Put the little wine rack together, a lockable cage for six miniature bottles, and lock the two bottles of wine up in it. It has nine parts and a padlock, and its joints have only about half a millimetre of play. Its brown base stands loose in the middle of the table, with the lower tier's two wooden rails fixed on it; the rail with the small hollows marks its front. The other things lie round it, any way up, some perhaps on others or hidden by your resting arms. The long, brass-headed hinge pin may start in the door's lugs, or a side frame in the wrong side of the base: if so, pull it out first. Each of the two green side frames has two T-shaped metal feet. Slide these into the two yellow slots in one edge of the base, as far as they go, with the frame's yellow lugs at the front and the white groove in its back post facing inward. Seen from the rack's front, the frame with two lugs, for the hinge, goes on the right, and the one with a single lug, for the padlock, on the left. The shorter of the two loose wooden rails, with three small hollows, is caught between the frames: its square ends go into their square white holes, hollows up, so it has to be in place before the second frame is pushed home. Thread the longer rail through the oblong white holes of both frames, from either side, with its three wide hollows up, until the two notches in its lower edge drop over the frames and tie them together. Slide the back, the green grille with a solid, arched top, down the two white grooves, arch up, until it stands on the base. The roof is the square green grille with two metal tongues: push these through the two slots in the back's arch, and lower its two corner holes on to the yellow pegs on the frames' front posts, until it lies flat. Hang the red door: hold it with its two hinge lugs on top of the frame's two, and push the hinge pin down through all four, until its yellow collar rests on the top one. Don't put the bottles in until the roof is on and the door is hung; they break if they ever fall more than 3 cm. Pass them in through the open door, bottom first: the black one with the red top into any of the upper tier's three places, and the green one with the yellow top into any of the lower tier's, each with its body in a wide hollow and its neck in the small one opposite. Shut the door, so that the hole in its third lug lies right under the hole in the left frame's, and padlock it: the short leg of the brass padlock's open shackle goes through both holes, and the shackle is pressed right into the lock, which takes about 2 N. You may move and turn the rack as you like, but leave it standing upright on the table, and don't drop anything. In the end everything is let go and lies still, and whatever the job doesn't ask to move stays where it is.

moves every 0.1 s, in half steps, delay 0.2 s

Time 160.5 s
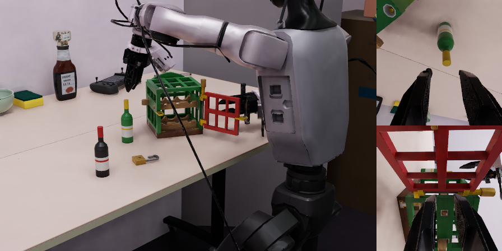C519 R520596570410500456501400497019e595564593 L464582558476597507474500403029e491533513

L494504494
L494504494
L494504494
L497502497
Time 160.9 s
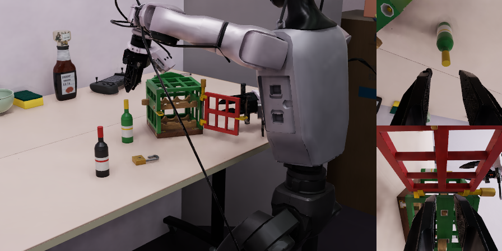C519 R520596570410500456501400497019e595564593 L463582558475597506474500403029e491533513

hold
hold
hold
L494514500
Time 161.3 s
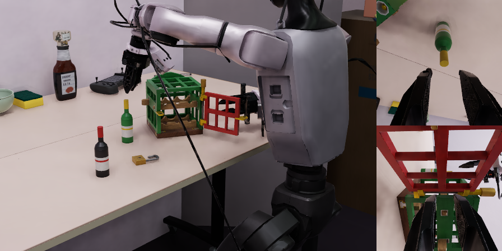C519 R520596570410500456501400497019e595564593 L463582558475597506475499403029e491533513

L493524501
L493524501
L494520503
L494518503
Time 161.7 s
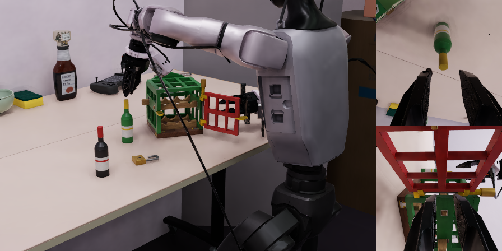C519 R520596570410500456501400497019e595564593 L462585557475597505476499403029e490534514

L494518503
L497510503
L499510501
L499514501
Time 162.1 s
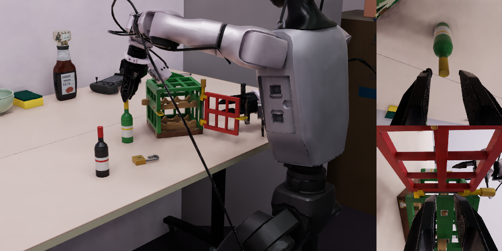C519 R520596570410500456501400497019e595564593 L461588558475597505476499403029e490536515

L496516501
L497510503
L499504501
L501502501499502501471
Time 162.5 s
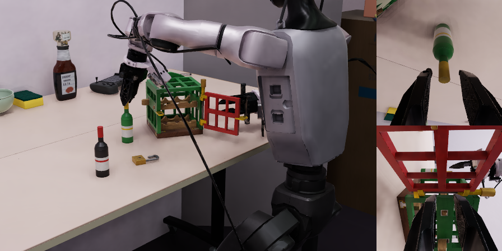C519 R520596570410500456501400497019e595564593 L460590558475597506476499403029e490537515

L501500501499502501471
L501500501500502500485
L501500501500502500489
L501500501500502500489
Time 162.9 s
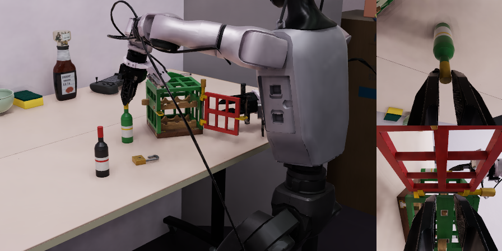C519 R520596570410500456501400497019e595564593 L460591558475597505475499403012e490537515

L501500501500500500489
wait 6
L501482496
L503462492500498497490
L510464482504496490490
L519478476510494482490
L526486467515490475490
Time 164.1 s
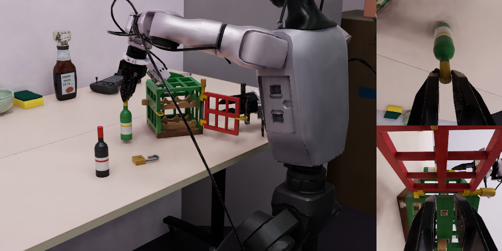C519 R520596570410500456501400497019e595564593 L460587556475597505476499403012e490535512

L533488465516488471490
L536488460518482466490
L540486461518480464490
L539486465519480462490
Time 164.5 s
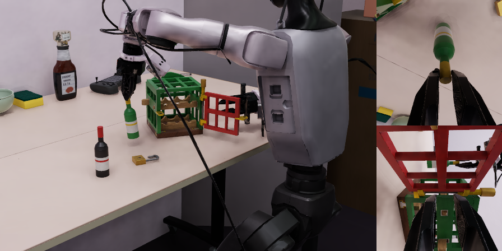C519 R520596570410500456501400497019e595564593 L464585548489599510486509401012e489534503

L537488470520480461490
L533488477520478461490
L533488482519478459490
L531490489520478461490
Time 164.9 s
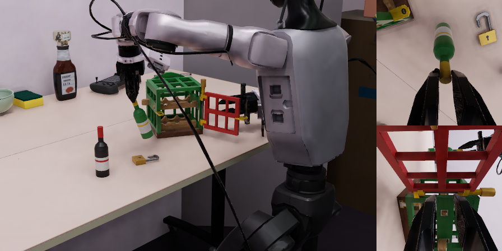C519 R520596570410500456501400497019e595564593 L469584539508598519504519402012e489534494

L527492491520478461490
L526496495519476462490
L524498499519476462490
L523502500519474462490
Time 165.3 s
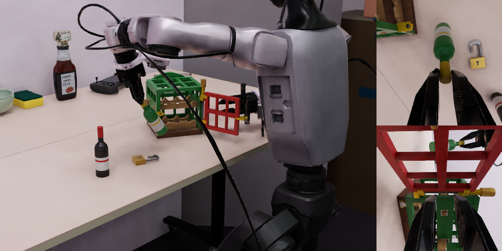C519 R520596570410500456501400497019e595564593 L474584537527592530523524406012e490535489

L524504505519472462490
L525506506520470464490
L527508508520470466490
L530510508522466471490
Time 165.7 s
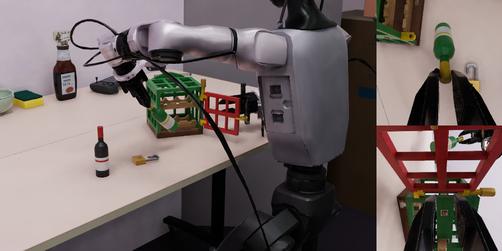C519 R520596570410500456501400497019e595564593 L478586536539581543543525413012e491537485

L531510509520464475490
L532510508520462478490
L531512509520460478490
L532514508520460478490
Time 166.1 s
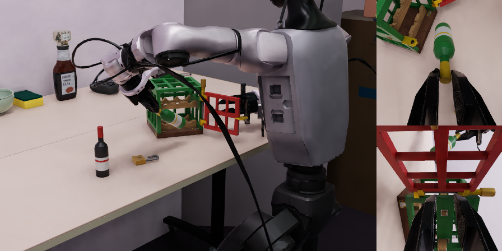C519 R520596570410500456501400497019e595564593 L483589536540570560564526427012e494537479

L532514508519460479490
L531512506519460479490
L531514506520458481490
L530514505520458481490
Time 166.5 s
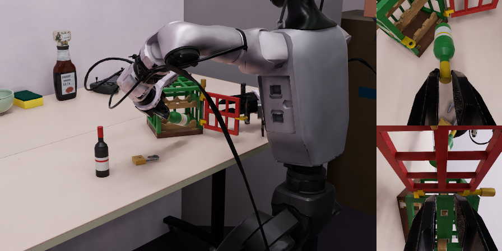C519 R520596570410500456501400497019e595564593 L488592537530559575582524448012e496537475

L531512503520460481490
L532512502519462482490
L533514499520460483490
L534514501520460483490
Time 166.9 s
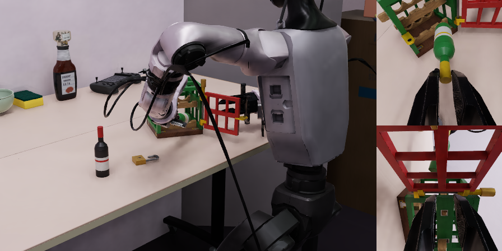C519 R520596570410500456501400497019e595564593 L493596538514548587595519474012e497538473

L535514499520462483490
L534512498520462483490
L533512496520460483490
L531510495519462485490
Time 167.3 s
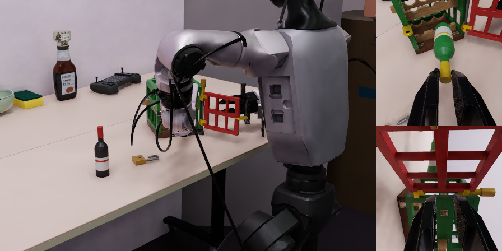C519 R520596570410500456501400497019e595564593 L498599538496537593599513499012e496544474

L528508495517466486490
L523504495514474489490
L514500503510484493490e509532494
L507502507507492496490e509522494
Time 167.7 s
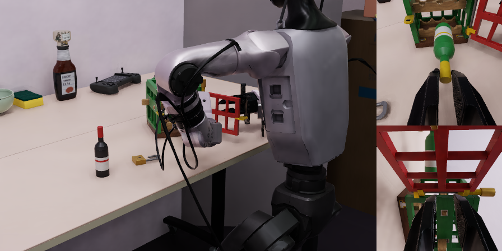C519 R520596570410500456501400497019e595564593 L503602538478529593598504521012e495553475

L503504511504494499490
L503504511503494497490
L504510507501494496490
L503508503500494494490
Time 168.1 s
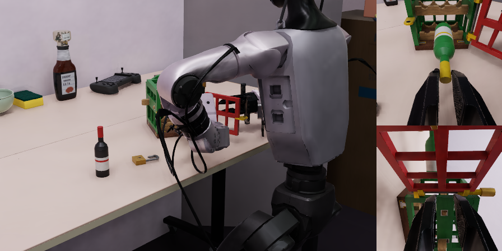C519 R520596570410500456501400497019e595564593 L503602541475525594597503525012e496558475

L503506497499496496490
L502504493
L504502493
L506502494
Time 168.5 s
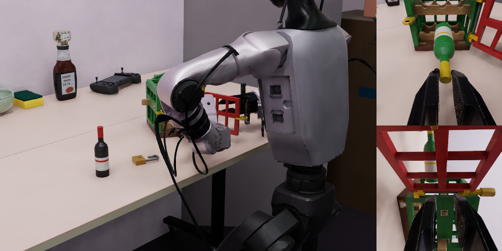C519 R520596570410500456501400497019e595564593 L503603542474525593596503527012e496559476

L506502494
L504500496
hold
hold
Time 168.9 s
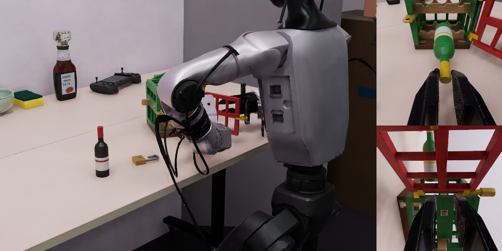C519 R520596570410500456501400497019e595564593 L503603541473525593596502527012e496559476

hold
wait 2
L498500507501498499490
L497500517501496499490
L492500530
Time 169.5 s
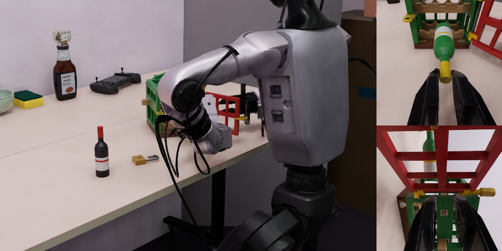C519 R520596570410500456501400497019e595564593 L504603541473526593596501527012e496560476

L489500538
L486500546
L484500552
L483500555497500500490
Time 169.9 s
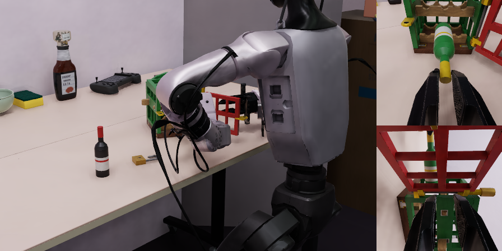C519 R520596570410500456501400497019e595564593 L502603547471525592596500530012e495561480

L481502555494500500490
L479502553492500500490
L479500553492500500490
L481498555492500500490
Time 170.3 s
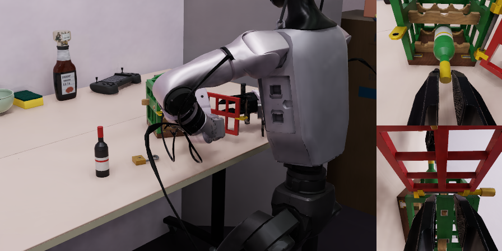C519 R520596570410500456501400497019e595564593 L499603557472528592596500529012e493562485

L481496555492500500490
L484496538
L484500532
L487500532
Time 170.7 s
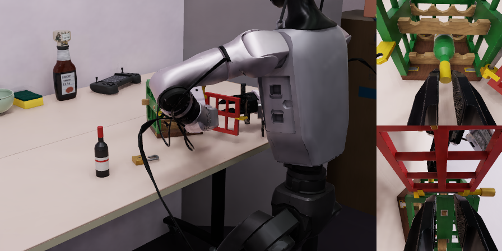C519 R520596570410500456501400497019e595564593 L497604565473533590596500529012e491562491

L488498528
L490502524
L491502522506500503490
L493502521e506516506
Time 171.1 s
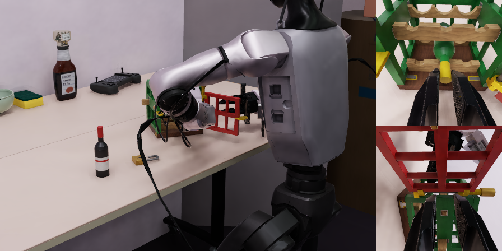C519 R520596570410500456501400497019e595564593 L495604568472533590596500529012e491563494

L494502514507500504490
L494504511510502507490
L494504508510502507490
L496504507508502506490
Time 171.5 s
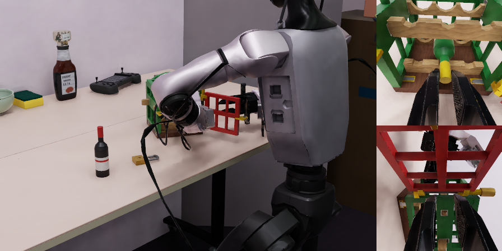C519 R520596570410500456501400497019e595564593 L495606570472531591595499530012e492566495

L496506507506502506490
L496504507503502506490
L496502504
L497500503
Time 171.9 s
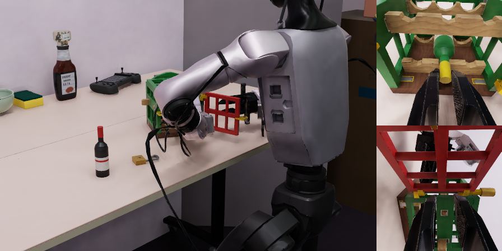C519 R520596570410500456501400497019e595564593 L495608571472526592596498529012e493568495

L497500503
L497500503
L497500503
L497500503
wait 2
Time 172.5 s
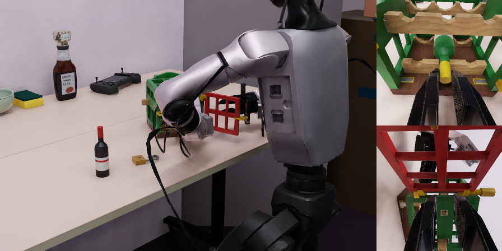C519 R520596570410500456501400497019e595564593 L495608571472526592596500529012e493568495

hold
hold
L500498500501500499514
L501496499501500499510
L501494499504500499507
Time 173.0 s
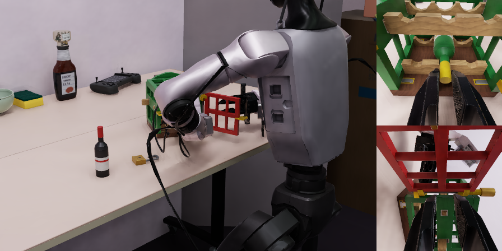C519 R520596570410500456501400497019e595564593 L494608571472527592596501529014e493568495

L501492501
L503492503
L501492501
L501492501
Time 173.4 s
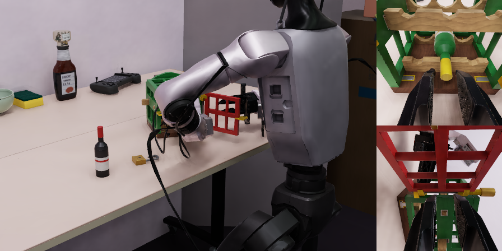C519 R520596570410500456501400497019e595564593 L494608570472527592596500529022e493568495

L501494501
L501496501
hold
hold
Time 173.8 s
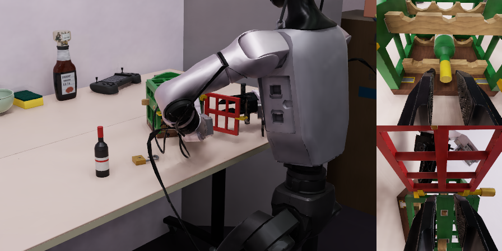C519 R520596570410500456501400497019e595564593 L495608571472525593596500529022e493568494

hold
L507494476
L514488451
L508482442493500498500
L502480451487502496500
L490478446478502491500
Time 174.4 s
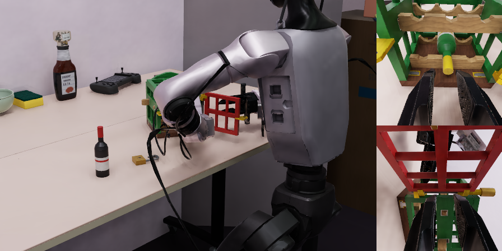C519 R520596570410500456501400497019e595564593 L495605564471526592595500530022e493564489

L483478439471502487500
L485486447473500487500
L487488449472502485500
L478488443471502487500
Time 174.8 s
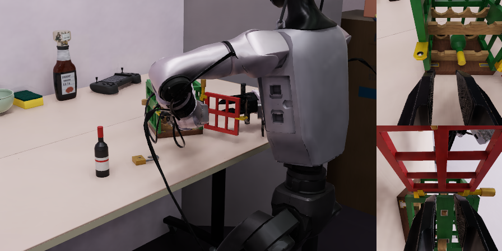C519 R520596570410500456501400497019e595564593 L490599554472537589596502529022e493551481

L467482432468500487500
L488496456478500485500
L484494454476498487500
L475488449473500487500
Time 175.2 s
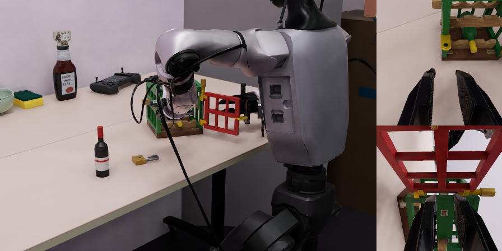C519 R520596570410500456501400497019e595564593 L485594545475552582596502528022e497538474

L457478433466498488500
L460482433466498485507
L455482430466496485507
L455480430468496487500
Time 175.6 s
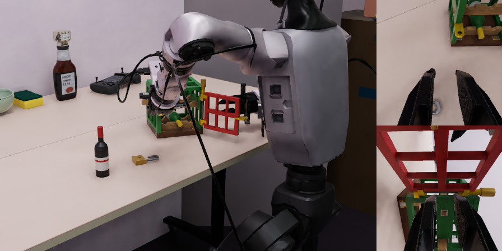C519 R520596570410500456501400497019e595564593 L480590536479566573597502526025e503532469

L452476430468494487500
L448472428468494490500
L446470430469494491500
L440472430468496492500
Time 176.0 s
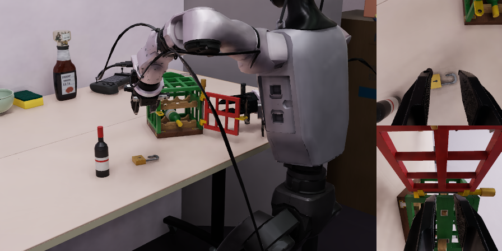C519 R520596570410500456501400497019e595564593 L474586524485580559597499525028e506529467

L439474434468496492500
L439476440472494494500
L453480454480492497500
L460490461484492498500
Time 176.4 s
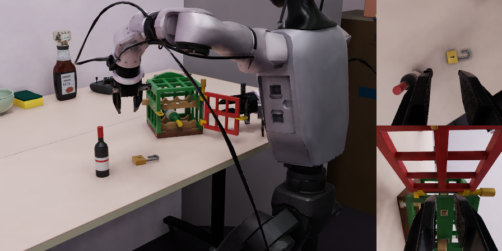C519 R520596570410500456501400497019e595564593 L465582514491590543597499523028e503530470

L465498467487494498500
L465502470487494498500
L471502473490494498500
L476502476490494498500
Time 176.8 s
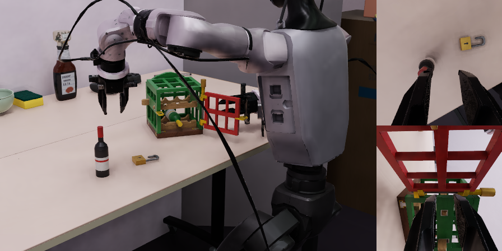C519 R520596570410500456501400497019e595564593 L460582509492594534597499524028e500532472

L479502478493494498500
L483504480493496498500
L482502481493496498500
L483502483493496498500
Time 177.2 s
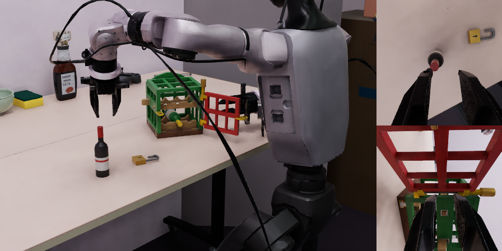C519 R520596570410500456501400497019e595564593 L457582506493595529597500525028e498533474

L485502484496494499500
L490500487497494500500
L493498493
L496498496
